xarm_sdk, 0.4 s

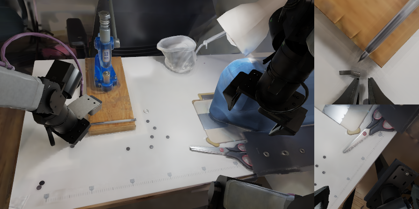R 136 -306 228, 8 -11 -99, -81 -58 1, 89. L 294 59 25, 24 -22 -95, -73 -68 -2, 9. Camera -78 7 563, 62 -27 -74, -25 -96 14
right.set_servo_cartesian([136.4, -306.3, 227.5, 179.7, -7.9, -54.2])
right.set_gripper_position(843)
left.set_servo_cartesian([294.2, 58.8, 25.2, -178.8, -19.0, -47.4])
left.set_gripper_position(86)

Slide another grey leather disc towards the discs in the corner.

right.set_servo_cartesian([136.4, -306.2, 227.4, 179.6, -7.8, -54.2])
right.set_gripper_position(850)
left.set_servo_cartesian([276.9, 72.6, 9.6, -179.5, -16.5, -46.6])
left.set_gripper_position(83)
